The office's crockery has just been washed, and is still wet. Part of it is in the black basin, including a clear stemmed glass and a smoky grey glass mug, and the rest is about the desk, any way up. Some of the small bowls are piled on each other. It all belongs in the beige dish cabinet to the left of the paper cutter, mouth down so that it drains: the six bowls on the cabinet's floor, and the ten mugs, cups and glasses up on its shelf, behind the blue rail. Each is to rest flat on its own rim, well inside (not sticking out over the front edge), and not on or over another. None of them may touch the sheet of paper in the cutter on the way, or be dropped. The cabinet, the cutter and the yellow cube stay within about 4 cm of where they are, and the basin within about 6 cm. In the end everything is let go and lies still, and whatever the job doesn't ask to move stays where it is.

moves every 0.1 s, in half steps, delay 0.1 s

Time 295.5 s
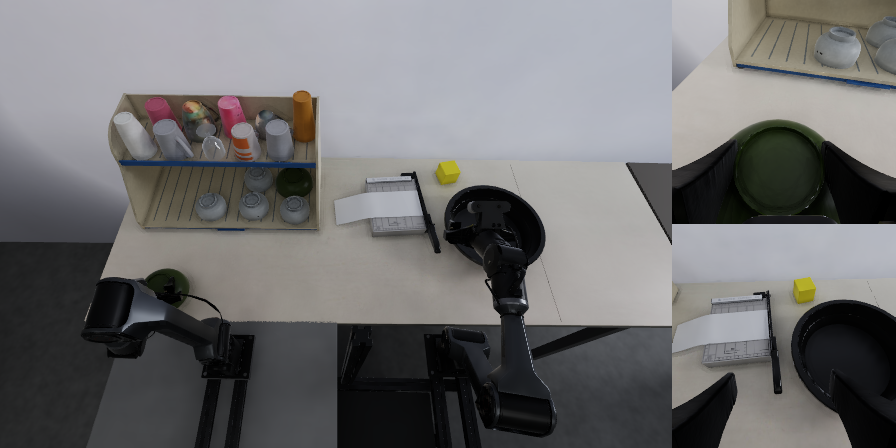C559 R588685364501566576600499499080 L379732343486551585599500516070

L500494503
hold
hold
hold
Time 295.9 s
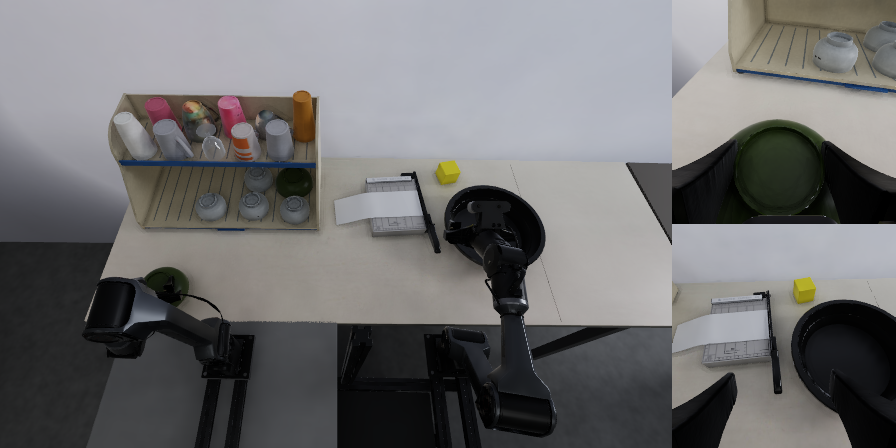C559 R588685364501566576600499499080 L379731344486550586599501516070

L496498519
L490496537
L482494561498496499490
L475494574498492499490
L473492580498490499490
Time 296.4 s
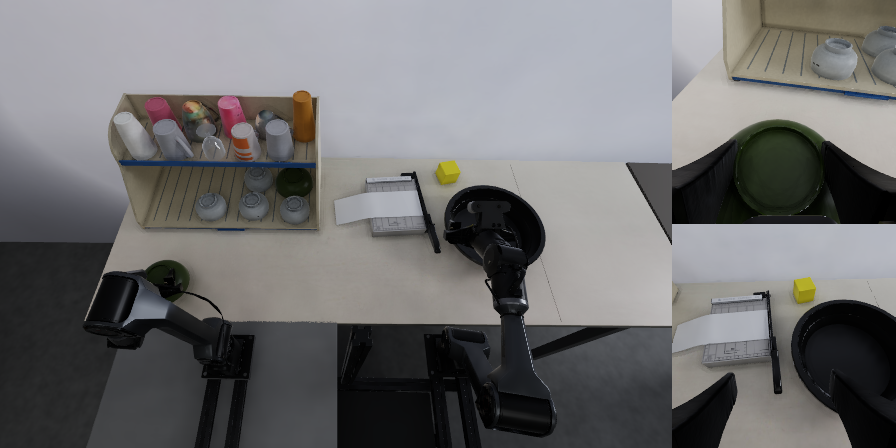C559 R588685364501566576600499499080 L378730350487549586599501514070

L473492580498488499490
L475492581498488499490
L477494582497488498490
L477494582497488498490
